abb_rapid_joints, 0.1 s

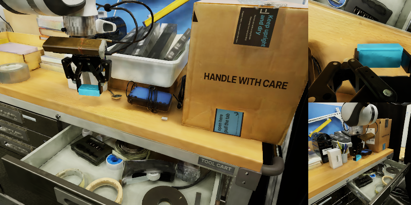R joints 13 8 -4 -115 1 125 -18, 579 90 399, 0 1 -100, -44 90 1, 64. Camera 185 -377 679, 75 45 -48, 53 -84 4
MoveAbsJ [13.4,8.5,-4.5,-114.9,0.6,124.9,-17.8], vmax, fine, tool0;
g_MoveTo 63.8;

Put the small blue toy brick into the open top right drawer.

MoveAbsJ [13.5,9.1,-4.5,-113.9,0.3,124.6,-17.4], vmax, fine, tool0;
g_MoveTo 24.1;
